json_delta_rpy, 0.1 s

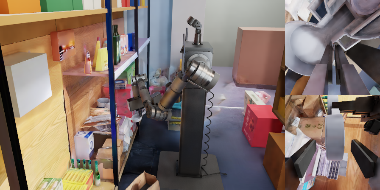R 355 -83 382, 73 62 -28, 19 21 96, 47. L 381 5 369, -12 -21 -97, -85 -48 21, 3. Camera 132 1705 1155, 13 -93 -34, -99 -14 0

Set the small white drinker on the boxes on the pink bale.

{"right": {"position": {"x": 0.7, "y": 1.0, "z": 0.2}, "grip": 0.56}, "left": {"grip": 0.00}}
